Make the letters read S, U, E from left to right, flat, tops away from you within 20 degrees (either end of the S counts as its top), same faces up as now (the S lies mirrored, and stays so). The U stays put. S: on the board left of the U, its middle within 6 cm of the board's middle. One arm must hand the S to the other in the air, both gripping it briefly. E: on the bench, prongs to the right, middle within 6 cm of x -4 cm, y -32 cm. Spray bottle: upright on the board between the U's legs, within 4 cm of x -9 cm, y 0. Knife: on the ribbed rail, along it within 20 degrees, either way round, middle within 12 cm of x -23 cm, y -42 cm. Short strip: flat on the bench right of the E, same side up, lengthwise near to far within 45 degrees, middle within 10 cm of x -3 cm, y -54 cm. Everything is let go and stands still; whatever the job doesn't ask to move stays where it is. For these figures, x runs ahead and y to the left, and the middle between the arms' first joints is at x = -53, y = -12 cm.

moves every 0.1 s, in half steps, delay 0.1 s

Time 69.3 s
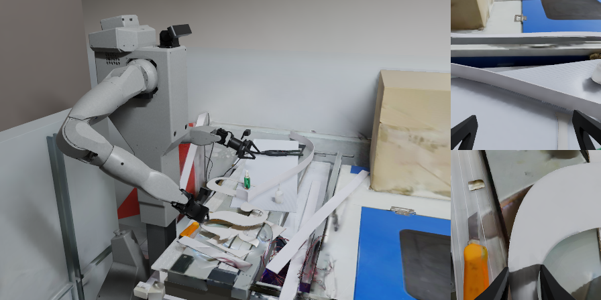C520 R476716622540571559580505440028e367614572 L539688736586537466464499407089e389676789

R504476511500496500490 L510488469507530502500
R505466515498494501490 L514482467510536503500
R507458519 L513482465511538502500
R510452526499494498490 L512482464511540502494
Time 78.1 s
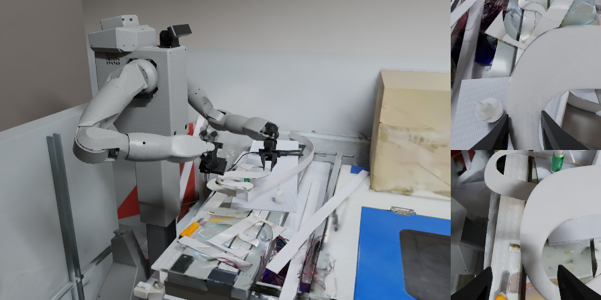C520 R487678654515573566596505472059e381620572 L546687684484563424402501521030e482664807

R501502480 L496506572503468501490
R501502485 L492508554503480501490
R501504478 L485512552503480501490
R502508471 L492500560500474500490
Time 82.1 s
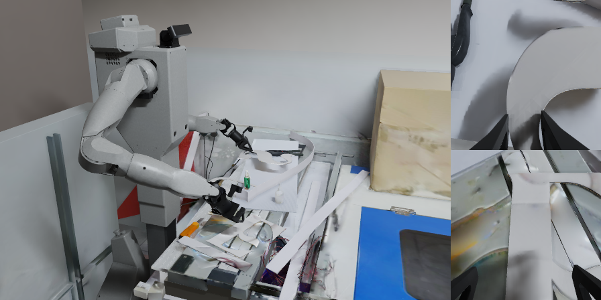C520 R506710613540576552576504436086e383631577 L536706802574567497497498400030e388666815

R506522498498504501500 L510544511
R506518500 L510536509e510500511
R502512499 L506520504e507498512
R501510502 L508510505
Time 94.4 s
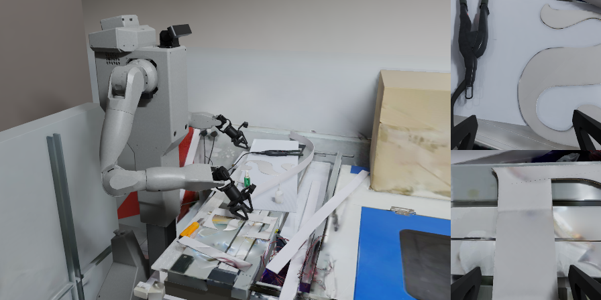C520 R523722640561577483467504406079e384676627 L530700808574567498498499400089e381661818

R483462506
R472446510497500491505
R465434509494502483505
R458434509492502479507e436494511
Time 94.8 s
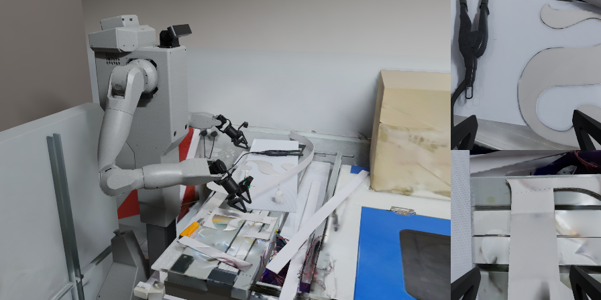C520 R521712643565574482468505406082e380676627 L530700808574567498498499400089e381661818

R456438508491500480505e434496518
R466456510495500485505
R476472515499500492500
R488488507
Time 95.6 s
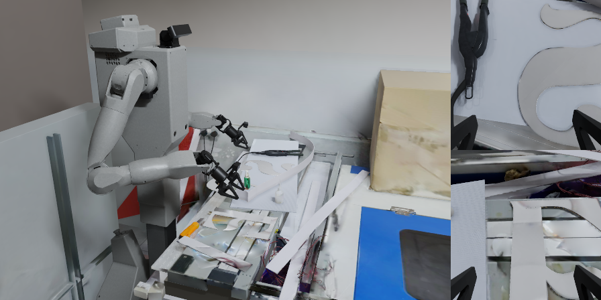C520 R513698644575562476467504406089e368675630 L530700808574567498498499400089e381661818

R499504503
hold
hold
hold
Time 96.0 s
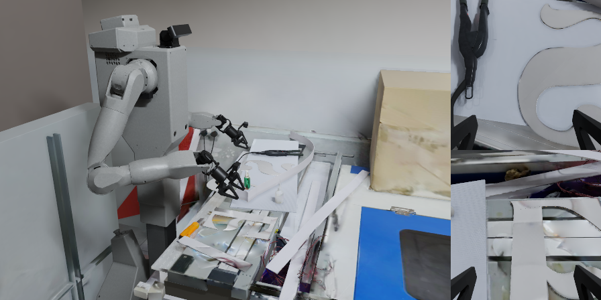C520 R513698644575562477467504406089e368675630 L530700808574567498498499400089e381661818

hold
hold
hold
hold
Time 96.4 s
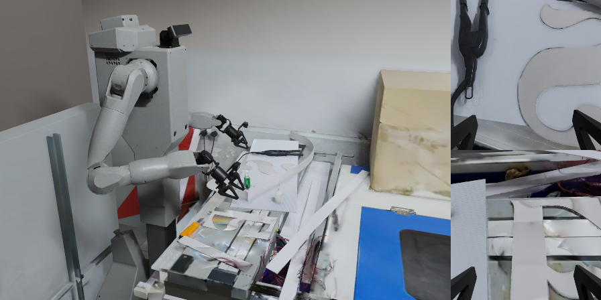C520 R513698644575562477467505406089e368675630 L530700808574567498498499400089e381661818

hold
hold
hold
hold
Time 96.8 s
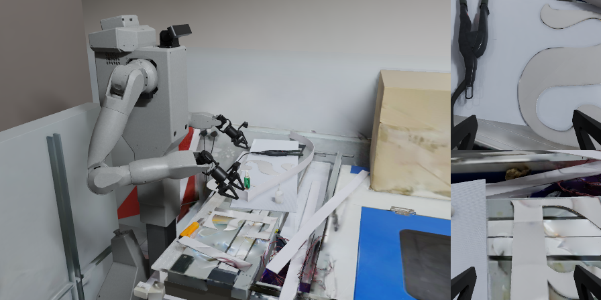C520 R513699644574563477467505406089e368675630 L530700808574567498498499400089e381661818

done
